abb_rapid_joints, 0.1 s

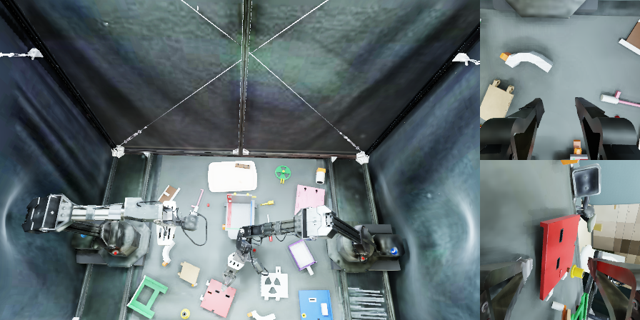R joints -4 39 7 -97 -59 -41, -158 45 39, -83 32 -46, -43 16 89, 64. L joints 5 -25 37 0 77 5, 25 259 171, 0 1 -100, 100 0 0, 34. Camera -212 12 1254, 44 -1 -90, 2 -100 2
T_ROB_R: MoveAbsJ [-3.7,39.0,7.4,-97.4,-59.1,-41.0], vmax, fine, tool0;
T_ROB_R: g_MoveTo 64.3;
T_ROB_L: MoveAbsJ [5.4,-24.6,36.9,0.3,76.6,4.6], vmax, fine, tool0;
T_ROB_L: g_MoveTo 34.1;

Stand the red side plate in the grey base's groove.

T_ROB_R: MoveAbsJ [-2.1,39.5,6.4,-96.7,-57.9,-40.2], vmax, fine, tool0;
T_ROB_R: g_MoveTo 64.8;
T_ROB_L: g_MoveTo 34.9;
